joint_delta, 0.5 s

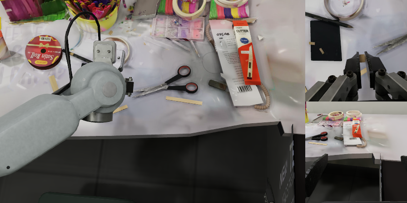R joints -102 77 34 126 13 -11 -5, 413 -206 138, 94 16 -30, 15 -99 -3, 100. L joints -6 -49 53 -87 -124 33 -58, 613 185 75, 40 0 -92, 1 -100 0, 8. Camera 153 58 1113, 38 3 -92, 9 -100 0

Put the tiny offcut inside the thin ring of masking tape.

L476311512864487457537495
